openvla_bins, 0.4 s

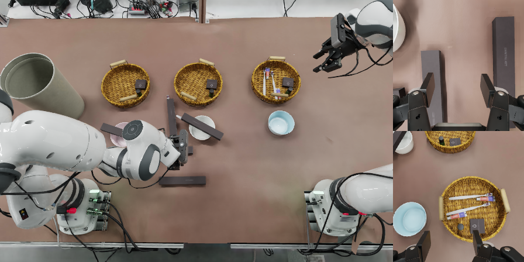R 476 -268 931, -40 26 88, 16 -92 35, 60. L -65 113 999, 35 33 87, -2 94 -35, 61. Camera 1054, -1 -35 -94

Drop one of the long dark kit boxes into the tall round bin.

128 128 128 128 128 128 176 119 102 143 128 128 125 179
